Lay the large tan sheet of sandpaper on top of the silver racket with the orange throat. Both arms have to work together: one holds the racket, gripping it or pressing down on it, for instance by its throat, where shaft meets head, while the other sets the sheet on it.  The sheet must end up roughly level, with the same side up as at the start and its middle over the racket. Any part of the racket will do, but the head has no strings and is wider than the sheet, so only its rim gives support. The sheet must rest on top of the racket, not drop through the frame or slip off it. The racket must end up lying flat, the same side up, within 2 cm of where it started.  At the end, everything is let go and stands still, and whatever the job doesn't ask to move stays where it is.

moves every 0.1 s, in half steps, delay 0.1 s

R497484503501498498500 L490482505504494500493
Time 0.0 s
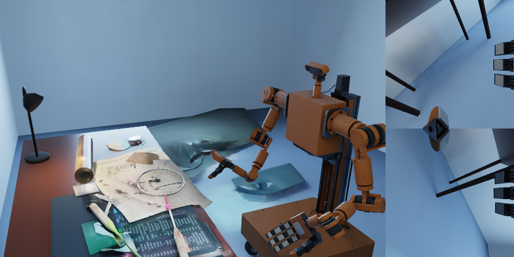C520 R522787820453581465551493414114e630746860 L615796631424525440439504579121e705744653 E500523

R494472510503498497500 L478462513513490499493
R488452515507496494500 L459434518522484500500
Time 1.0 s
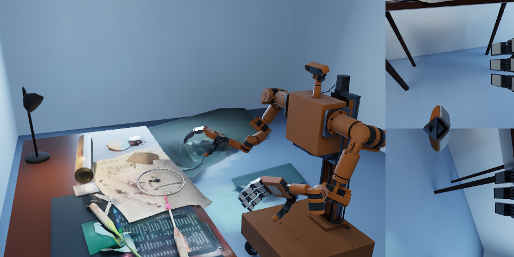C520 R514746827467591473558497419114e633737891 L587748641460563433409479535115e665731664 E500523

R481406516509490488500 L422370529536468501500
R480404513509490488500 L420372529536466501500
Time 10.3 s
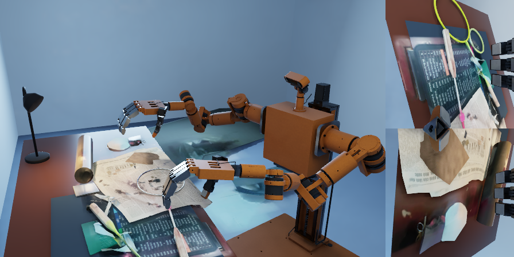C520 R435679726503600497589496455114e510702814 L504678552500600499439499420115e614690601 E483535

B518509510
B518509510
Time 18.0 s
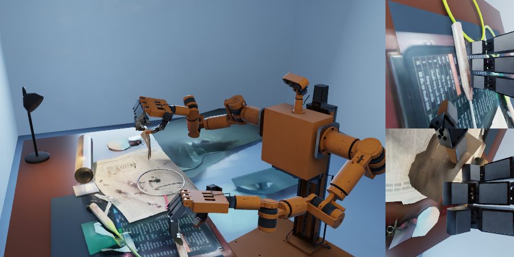C520 R439667702471595512588531464000e501703794 L498702540499600499441498420058e625703581 E483535

R566462405504490512500e486520373 Le509504486
R563478391502490507500e500530359 L501502498
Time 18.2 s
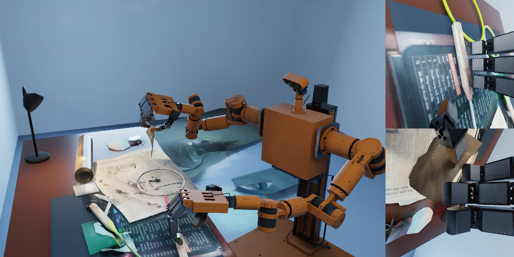C520 R446661693464593513587538468000e498703783 L498702540498600499441498419058e625703581 E483535

R565492379499488502500 L500502500
R560494380501488503500 L502502501
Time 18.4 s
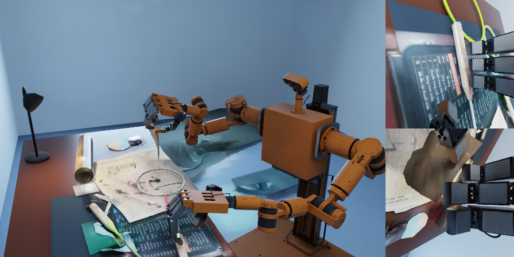C520 R451659685462592513587540471000e498706772 L498702540498600499441499420058e625703580 E483535

R560492381500488504500e530516376
R560494381499490504500e545520376
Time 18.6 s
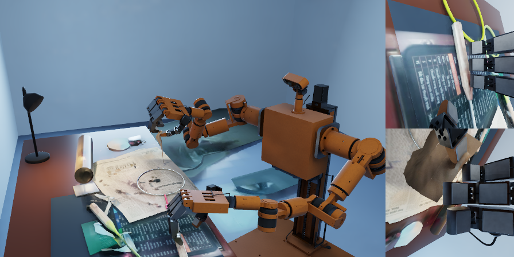C520 R459659668461591511588541476000e499706757 L498702540498600499441499419058e625703580 E483535

R564498377499490502500
R562504382499492502500 L500502500
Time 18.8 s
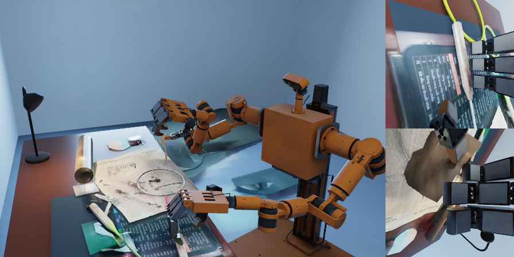C520 R464658659459591509588542478000e503708747 L498702540498600499441499420058e625703580 E483535

R562508382499494502500e565510401
R560510381500496500500e579512399
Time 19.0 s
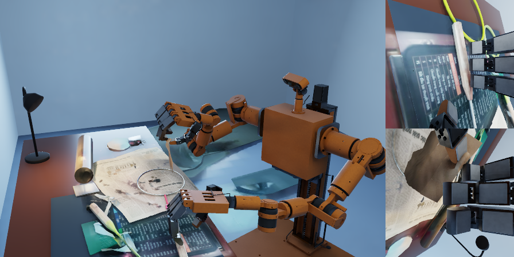C520 R471659643459591508589542481000e509708734 L498702540498600499441499420058e625703580 E483535

R562512380500494500500
R558514385500494500500
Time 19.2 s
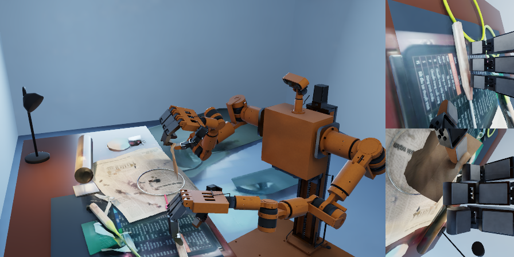C520 R478661630459591508589542483000e517709724 L498702540498600499441499420058e625703580 E483535

R550516391501494498500e573496431 L500502500
R517526415500496496500e563504453
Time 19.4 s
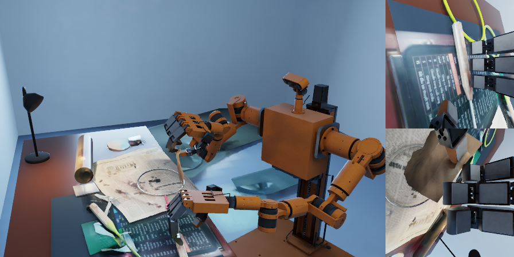C520 R483662618459591507590542485000e523708717 L498702540498600499441499420058e625703580 E483535

R490538436497498490500 Le508502490
R450552468497500484500 Le509504488
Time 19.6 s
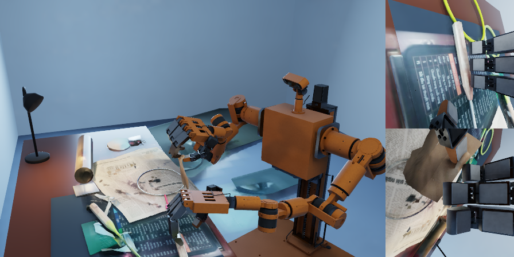C520 R485666609461592506591539487000e528708712 L498702540498600500441499419058e626703580 E483535

R423560490498500482500 L501502498
R416562496497500480500
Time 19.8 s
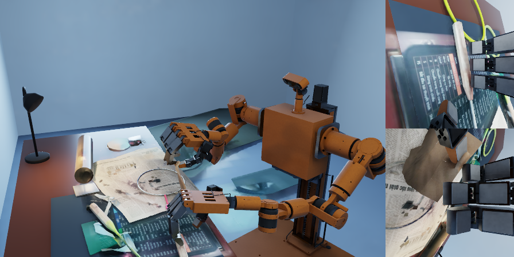C520 R479671606467594504593533487000e528708713 L499702540498600500441499419058e627703579 E483535

R420570497497500475500e493506512
R429572496495500473500e499506508
